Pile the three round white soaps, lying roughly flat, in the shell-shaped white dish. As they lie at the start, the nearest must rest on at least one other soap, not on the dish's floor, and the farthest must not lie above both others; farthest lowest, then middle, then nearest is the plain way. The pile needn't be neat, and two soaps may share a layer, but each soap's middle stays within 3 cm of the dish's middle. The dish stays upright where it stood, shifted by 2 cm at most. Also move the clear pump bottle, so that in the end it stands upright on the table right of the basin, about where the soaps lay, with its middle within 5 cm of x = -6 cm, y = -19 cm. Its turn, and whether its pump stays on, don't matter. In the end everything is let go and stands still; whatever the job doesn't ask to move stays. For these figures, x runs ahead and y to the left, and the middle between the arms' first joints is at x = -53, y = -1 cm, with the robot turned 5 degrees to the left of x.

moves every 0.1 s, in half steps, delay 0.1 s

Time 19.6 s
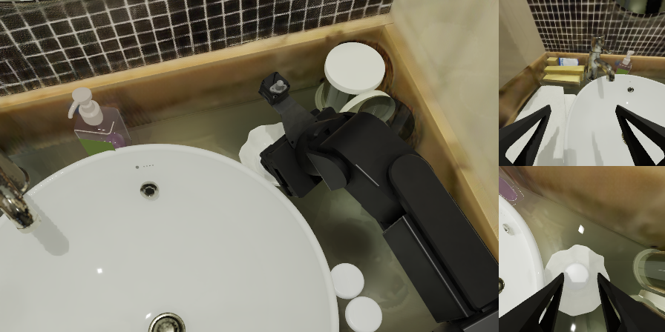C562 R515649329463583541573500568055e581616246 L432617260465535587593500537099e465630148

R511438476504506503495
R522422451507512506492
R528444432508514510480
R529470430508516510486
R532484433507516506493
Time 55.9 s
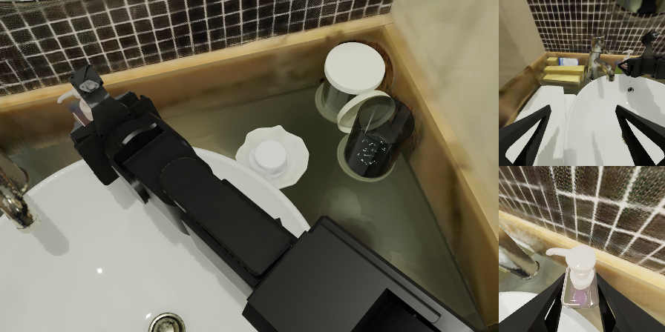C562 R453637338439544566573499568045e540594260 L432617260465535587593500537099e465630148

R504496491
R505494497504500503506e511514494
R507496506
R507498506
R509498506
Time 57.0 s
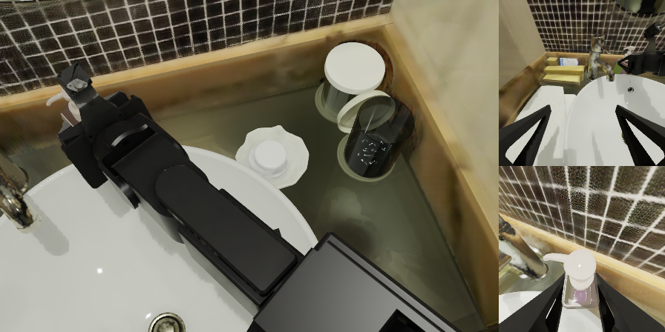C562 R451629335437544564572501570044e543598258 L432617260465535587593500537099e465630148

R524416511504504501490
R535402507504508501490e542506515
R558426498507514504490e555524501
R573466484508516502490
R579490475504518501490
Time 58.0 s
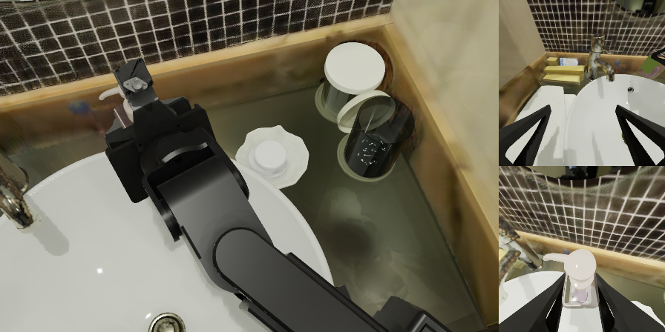C562 R476616324455544577586501550043e561613248 L432617260465535587593500537099e465630148

R580490478504520499490e553520482
R582496478505518497490
R580496478504518499490
R582500478502518498490
R585498483502520498490
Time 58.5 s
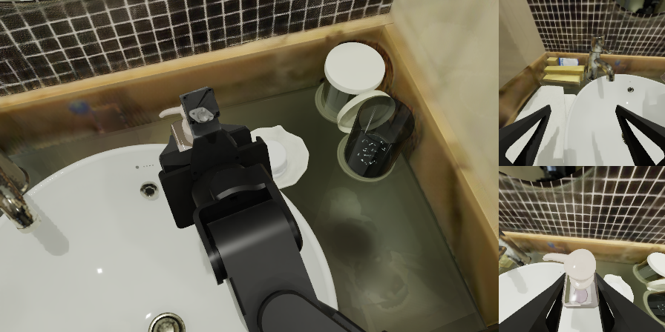C562 R492616317468544584593501536043e570619241 L432617260465535587593500537099e465630148

R587496485504520499490
R585496485504518499490
R590496488502520498490
R594496491502522498490
R592494490504520499490
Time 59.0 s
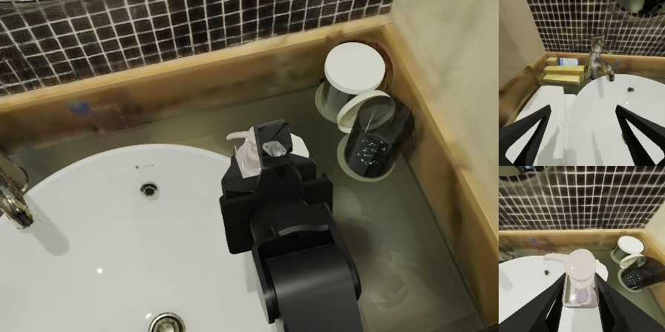C562 R510616311481544588598501520043e578623234 L432617260465535587593500537099e465630148

R590496490503520496490
R594498491503522496490
R589496492502520498490
R590496490502520498490
R592496490503520496490
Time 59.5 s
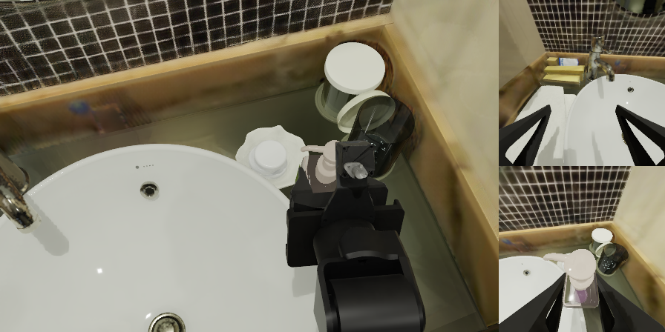C562 R528617307495544590600501505043e586626226 L432617260465535587593500537099e465630148

R583512493503518496490
R573524494503516496490e531508459
R552526496501510496490e521506469
R531530500500506498490
R514532503
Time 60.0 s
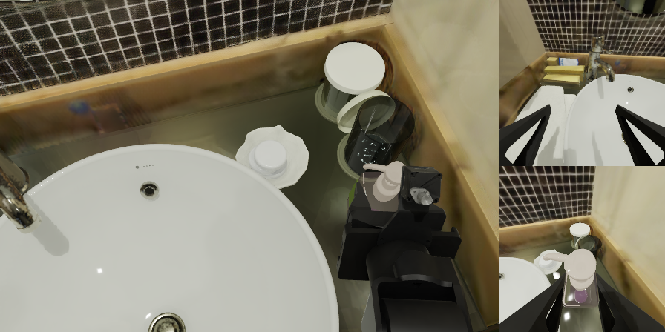C562 R540622304504542591600500496043e592627219 L432617260465535587593500537099e465630148

R511536506
R511534504495504497490
R511534504495504497490
R509530504
R510532502
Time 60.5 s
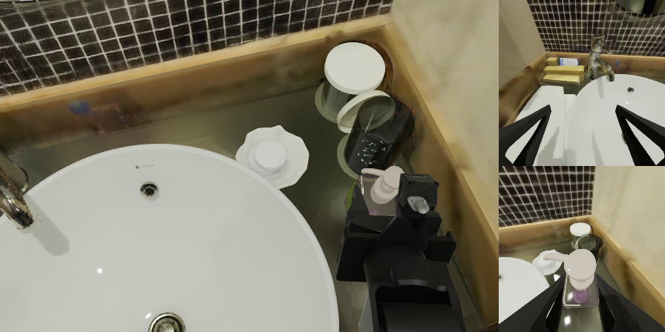C562 R540624305504540591600501496043e592628218 L432617260465535587593500537099e465630148

R510532502
R508526502
R508526502
R506526501
R506524501
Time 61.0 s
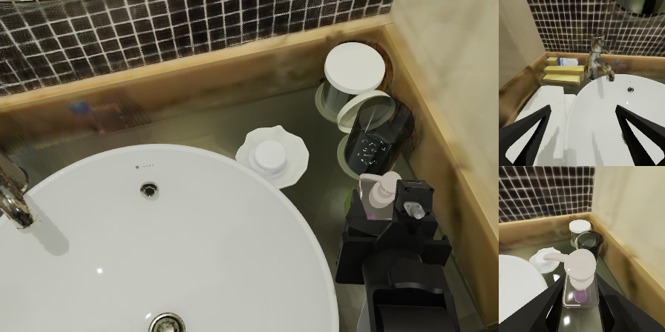C562 R540627305504540592600500496043e593628217 L432617260465535587593500537099e465630148

R506520499
R504516501
R504514501
R504514501
R504514501
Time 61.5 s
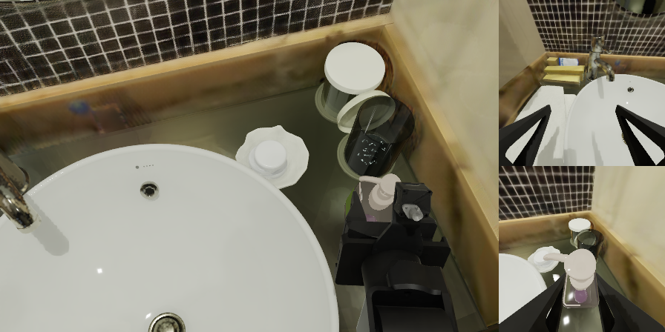C562 R541629305504541591600500495043e593628216 L432617260465535587593500537099e465630148

R502512500
R500506500
R500504500
hold
hold
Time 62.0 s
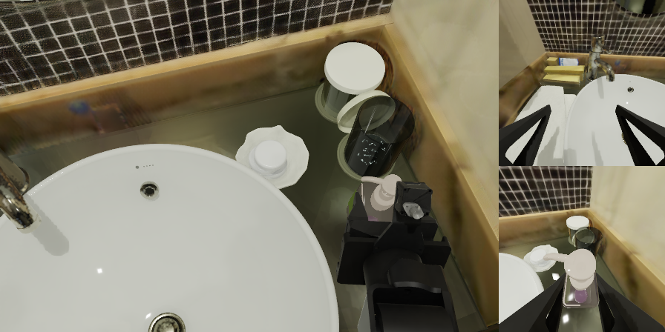C562 R541630306505542591600499494043e593628216 L432617260465535587593500537099e465630148

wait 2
R500512500
R500524500
R502532498
R501530496
R496520497
R495516497
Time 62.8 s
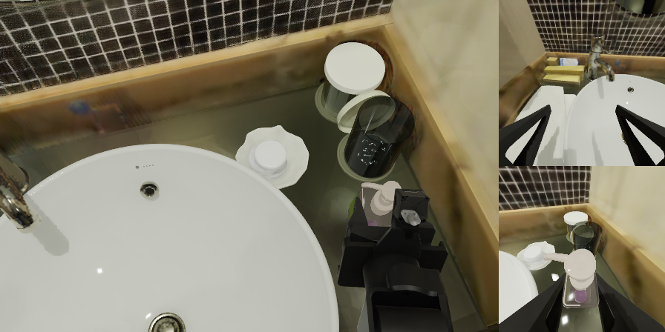C562 R543635306506541591600499494043e593628215 L432617260465535587593500537099e465630148

R492510498
R493508496
R491506496499500504530
R491504496499500504530
R489506496497500504522
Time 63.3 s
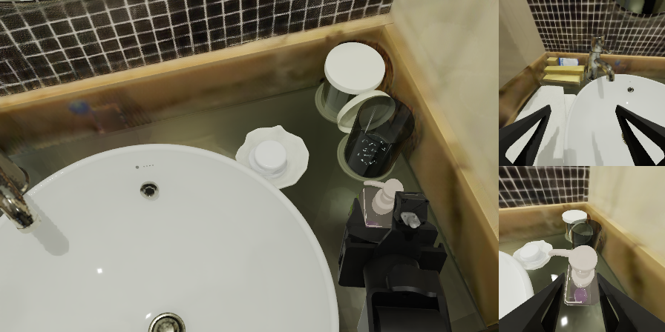C562 R543636306507540591600499493059e594628214 L432617260465535587593500537099e465630148

R487506493
R486502481
R486498469
R483488445
R479474434
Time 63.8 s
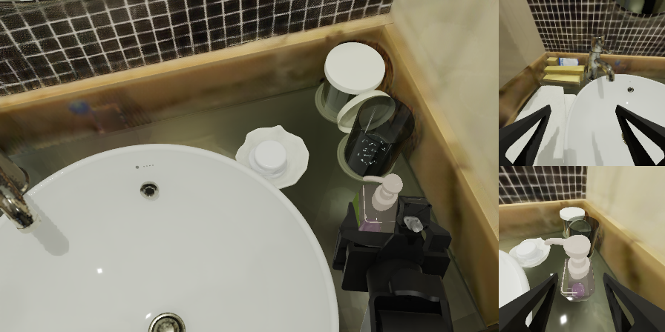C562 R545637304508542590600497492071e594628213 L432617260465535587593500537099e465630148

R470472445501496506500
R468466455501496506500
R470458455501498506500
R468456455502496509500
R470464459500496508500
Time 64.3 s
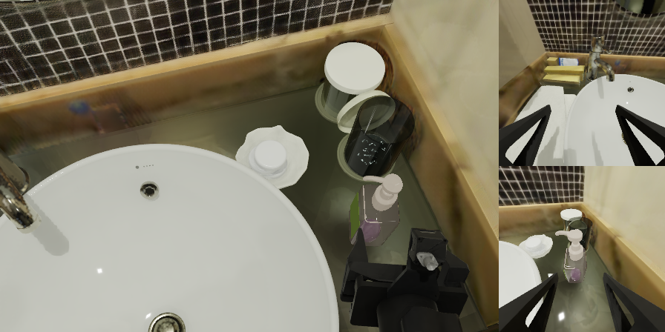C562 R545631294509542590600496492071e596629207 L432617260465535587593500537099e465630148

R475472470501498506500
R474476476500498508500
R475486481498498508500
R477490485501498506500
R478492487
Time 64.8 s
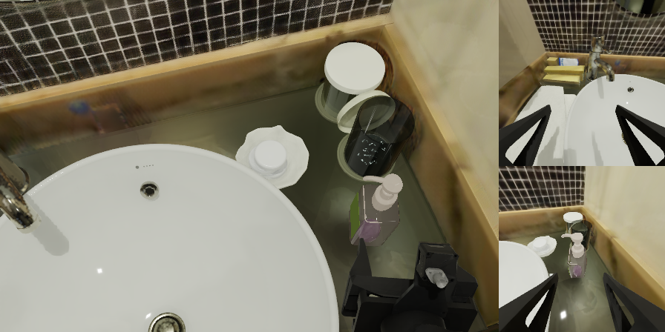C562 R544628291508542590600497492071e595629205 L432617260465535587593500537099e465630148

R476494487
R478494487
R478494487499498506500
R484496491
R493496496
R496498497
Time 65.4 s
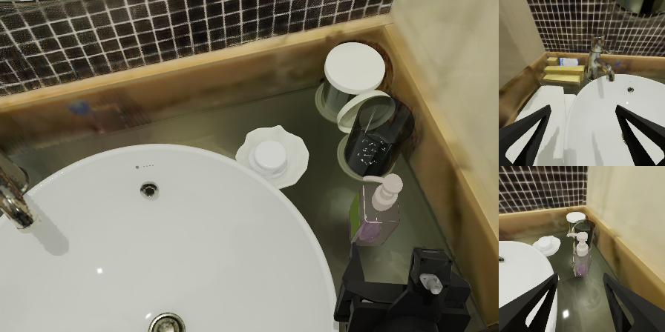C562 R542627289507542591600499493071e594630204 L432617260465535587593500537099e465630148

hold
hold
hold
hold
hold
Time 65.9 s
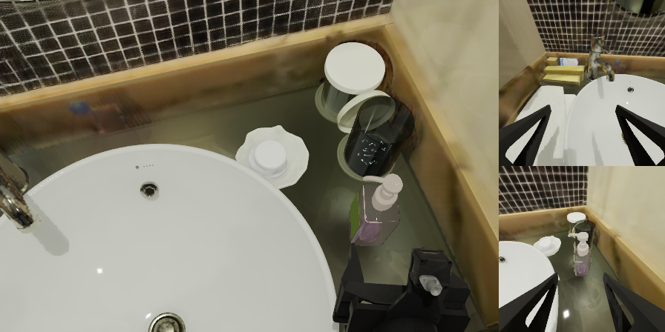C562 R541627289507542591600499493071e593630204 L432617260465535587593500537099e465630148

hold
hold
hold
hold
hold
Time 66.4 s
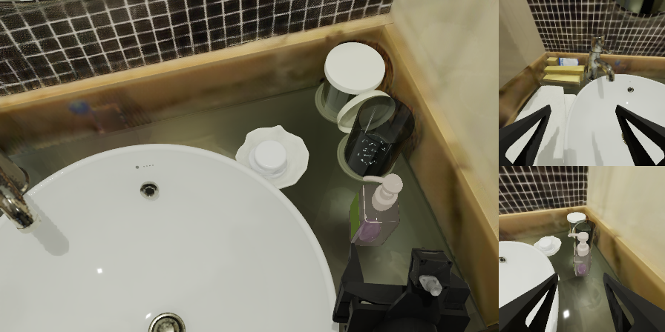C562 R541627289507542591600500493071e593630204 L432617260465535587593500537099e465630148

hold
hold
hold
hold
hold
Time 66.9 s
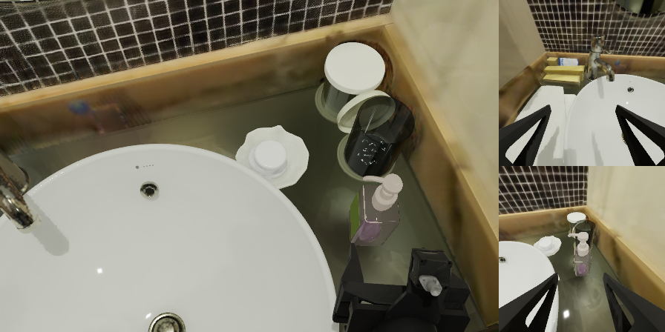C562 R541627289507542591600500493071e593630204 L432617260465535587593500537099e465630148

done
